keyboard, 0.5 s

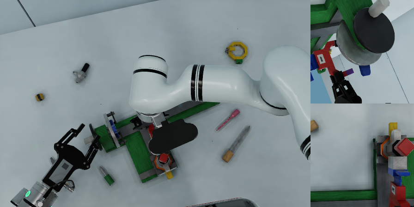R -13 927 211, 0 100 1, -93 1 -38, 15. L -151 849 167, 54 10 84, -76 -37 53, 36. Camera 1063, 0 96 27, 100 0 0

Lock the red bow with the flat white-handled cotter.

R> d1 r26 s2 z8 L> a29 f37 s34 k17 e4 j8 x10
